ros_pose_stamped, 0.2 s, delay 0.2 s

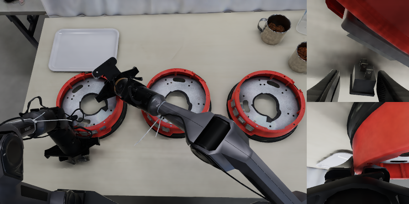R 402 223 60, 51 49 -71, -69 72 0, 11. L 142 300 20, -27 -8 -96, 29 -96 0, 42. Camera 0 1 853, 38 8 -92, 6 -100 -7
right_pose: {position: {x: 0.4018, y: 0.2233, z: 0.0598}, orientation: {x: -0.343, y: 0.859, z: 0.142, w: 0.351}}
right_gripper: {position: 0.0110}
left_pose: {position: {x: 0.1420, y: 0.3001, z: 0.0197}, orientation: {x: 0.979, y: 0.147, z: -0.142, w: 0.019}}
left_gripper: {position: 0.0416}

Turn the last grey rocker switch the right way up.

right_pose: {position: {x: 0.4000, y: 0.2232, z: 0.0498}, orientation: {x: -0.348, y: 0.861, z: 0.140, w: 0.344}}
right_gripper: {position: 0.0000}
left_pose: {position: {x: 0.1458, y: 0.3004, z: 0.0499}, orientation: {x: 0.979, y: 0.147, z: -0.138, w: 0.016}}
left_gripper: {position: 0.0423}
